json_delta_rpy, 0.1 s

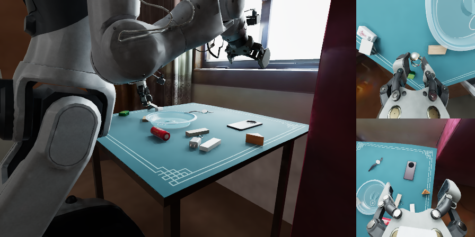R 456 -248 266, 80 12 -58, 14 -99 -2, 121. L 322 240 73, 16 -12 -98, -60 -80 0, 27. Camera -192 -656 259, 61 75 -25, 78 -63 0

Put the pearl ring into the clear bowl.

{"left": {"position": {"x": -2.2, "y": -13.1, "z": 0.4}, "rotation": {"roll": -0.1, "pitch": -0.3, "yaw": -1.9}, "grip": 0.00}}
